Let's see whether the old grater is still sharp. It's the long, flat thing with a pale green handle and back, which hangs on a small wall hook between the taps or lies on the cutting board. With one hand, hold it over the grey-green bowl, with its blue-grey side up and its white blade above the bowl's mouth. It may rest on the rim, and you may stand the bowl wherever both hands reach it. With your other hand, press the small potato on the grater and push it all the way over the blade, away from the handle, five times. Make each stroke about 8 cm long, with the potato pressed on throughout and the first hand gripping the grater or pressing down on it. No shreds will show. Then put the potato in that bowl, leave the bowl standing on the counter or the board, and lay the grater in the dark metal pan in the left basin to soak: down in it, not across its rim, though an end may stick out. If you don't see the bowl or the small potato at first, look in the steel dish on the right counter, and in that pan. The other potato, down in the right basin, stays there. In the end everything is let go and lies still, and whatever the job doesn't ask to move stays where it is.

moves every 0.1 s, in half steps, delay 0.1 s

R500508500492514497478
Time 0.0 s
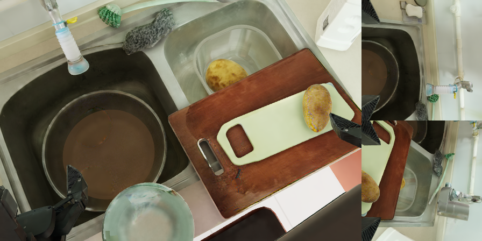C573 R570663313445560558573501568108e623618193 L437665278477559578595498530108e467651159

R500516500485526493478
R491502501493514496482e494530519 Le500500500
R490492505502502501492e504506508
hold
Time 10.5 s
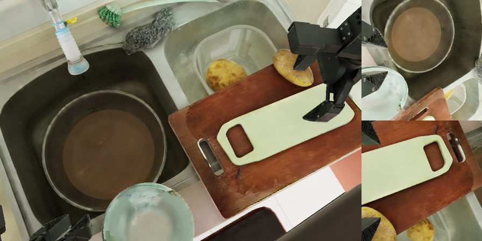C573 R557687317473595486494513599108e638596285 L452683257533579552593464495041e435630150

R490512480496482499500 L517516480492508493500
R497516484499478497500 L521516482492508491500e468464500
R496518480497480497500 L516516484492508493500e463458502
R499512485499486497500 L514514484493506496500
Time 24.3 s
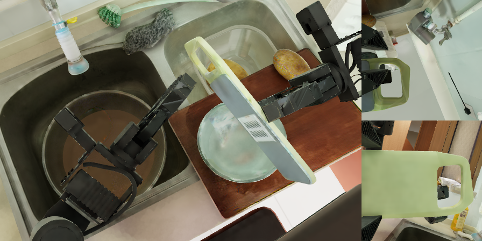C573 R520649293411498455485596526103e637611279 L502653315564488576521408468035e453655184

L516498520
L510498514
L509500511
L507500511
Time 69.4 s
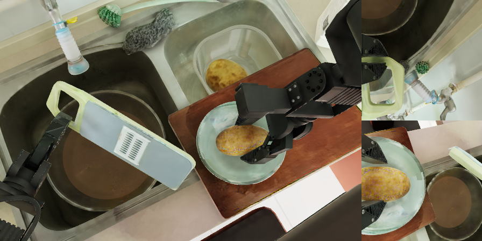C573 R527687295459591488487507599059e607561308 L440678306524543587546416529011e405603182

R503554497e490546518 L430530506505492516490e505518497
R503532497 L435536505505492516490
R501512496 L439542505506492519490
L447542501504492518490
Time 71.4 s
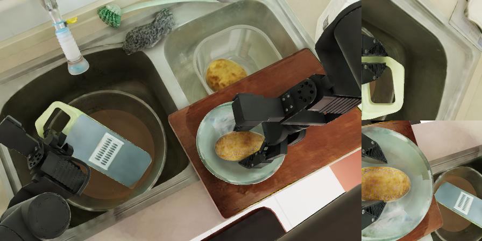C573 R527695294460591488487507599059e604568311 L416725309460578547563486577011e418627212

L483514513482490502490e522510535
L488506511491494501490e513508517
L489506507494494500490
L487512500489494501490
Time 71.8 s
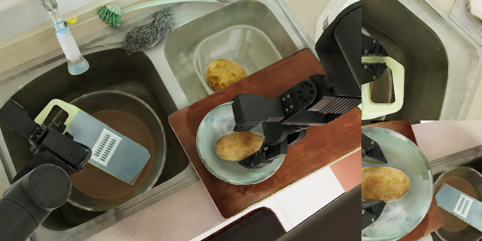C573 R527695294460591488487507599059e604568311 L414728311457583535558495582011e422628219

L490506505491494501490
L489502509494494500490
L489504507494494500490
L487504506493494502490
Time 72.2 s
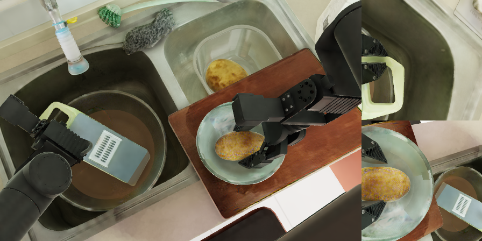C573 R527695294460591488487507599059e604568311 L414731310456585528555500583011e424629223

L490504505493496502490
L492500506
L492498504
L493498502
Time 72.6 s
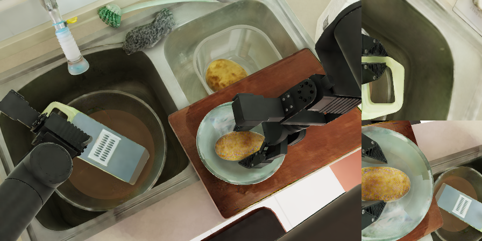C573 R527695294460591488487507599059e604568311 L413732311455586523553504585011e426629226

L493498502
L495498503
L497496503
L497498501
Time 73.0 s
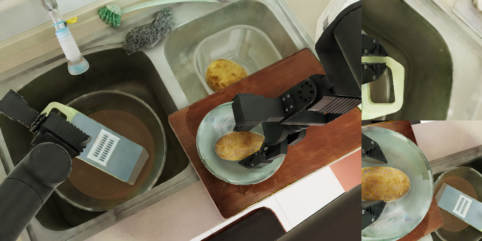C573 R527695294460591488487507599059e604568311 L412732311455586523553505585011e427629226

L497498501
hold
hold
R500500500500500500524 L500500500500500500523
R500500500500500500524 L500500500500498500523
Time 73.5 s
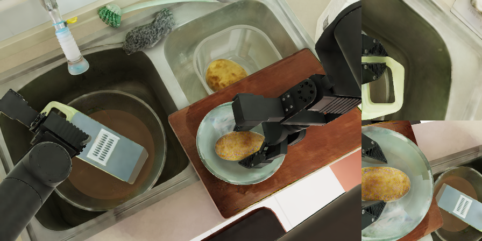C573 R527695294460591488487507599060e604568311 L412732311455586523553505585012e427629226

R500500500500500500521 L500500500500500500519
R500500500500500500508 L501502498500500500507
hold
hold
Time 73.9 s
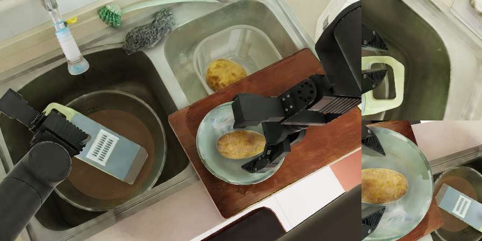C573 R527695294460591488487507599082e605568311 L412731311455586523552504585032e426629226

hold
hold
R517458506 L518466489
R534416511 L534432480
R533394520 L537410489
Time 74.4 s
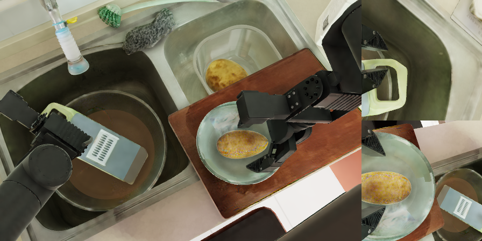C573 R530690294461591487487509599082e609565307 L414728308454586522552506585033e424627224

R532392523 L530404491
R532392523e598478410 L524402491
R530390523e586484407 L520402492
R509430518503502505500 L517412493e478478478
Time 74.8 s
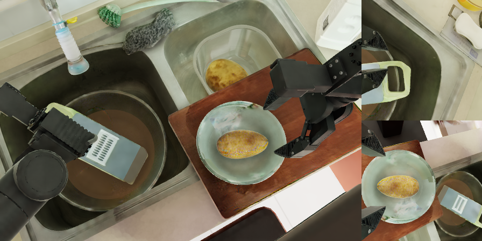C573 R539669297461591486487509599082e626556293 L420709305455586522552506585033e417622218

R497474514 L513424494e482482484
L513440494
L507462498
L506468500
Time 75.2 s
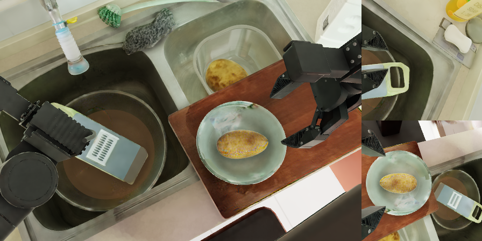C573 R540663299460591488487508599082e631555287 L422696303455586523552505585033e413618215

L506468496
L507466498
L504472499e489474507
L503478499e490472509
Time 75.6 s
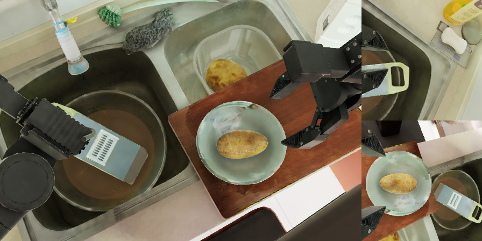C573 R539663299460591488487508599082e631555287 L423690302455586523552505585033e412616214

L500480500
L502484501
L503488499
L503488499
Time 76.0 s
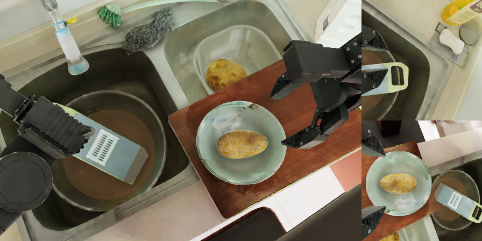C573 R540663299460591487487508599082e631555287 L424687302455586523552505585033e410612215

L501486498e493474508
L502486501e492470512
L499488502
L499494502
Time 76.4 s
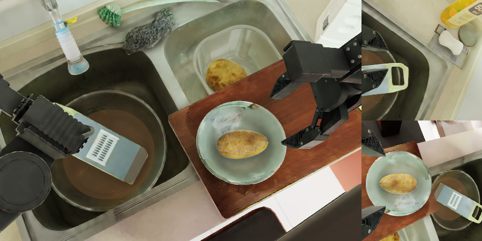C573 R540663299460591487487508599082e631555287 L424685301455586523552505585033e410609216

hold
hold
hold
hold
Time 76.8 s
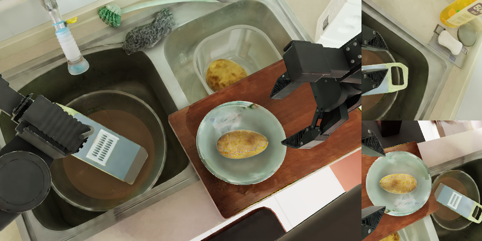C573 R540663299460591487487508599082e631555287 L424685301455586523552504585033e409608216

hold
hold
hold
hold
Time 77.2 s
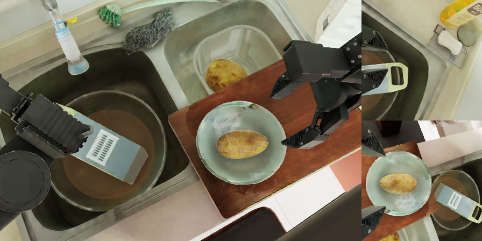C573 R540663299460591487487508599082e631555287 L424685301455586523552504585033e409608216

hold
hold
hold
hold
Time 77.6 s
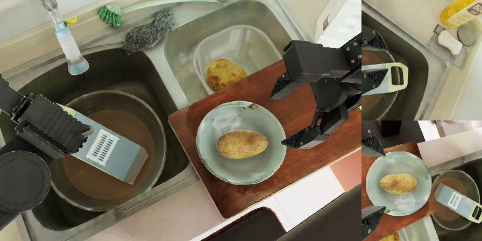C573 R540663299460591487487508599082e631555287 L424685301455586523552504585033e409608216

done
